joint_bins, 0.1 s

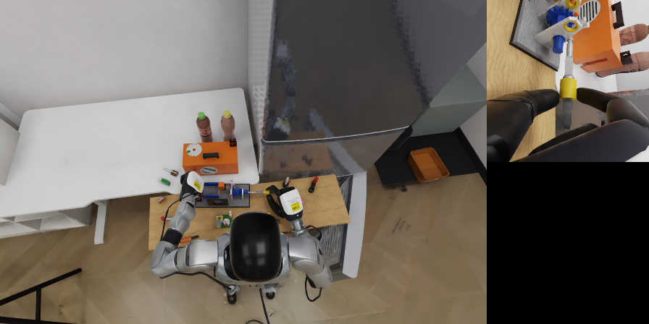R joints 20 -26 13 15 -68 -29 -58, 285 -84 84, 59 69 -43, 56 4 83, 19, tips -19 104 186, -18 137 193, -18 101 111, -38 101 107, -57 105 101. L joints 7 49 -19 -8 96 -1 -19, 334 281 22, 22 47 -86, 90 -43 0, 21, tips 10 102 189, 12 139 193, 12 102 112, 31 108 109, 50 113 101. Camera -112 24 1120, 46 -1 -89, -3 -100 -1

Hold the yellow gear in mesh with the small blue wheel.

132 128 126 119 132 131 138 0 128 128 128 128 128 128 128 128 128 128 128 128 128 128 128 129 130 130 124 126 127 125 0 128 128 128 128 128 128 128 128 128 128 128 128 128 128 128
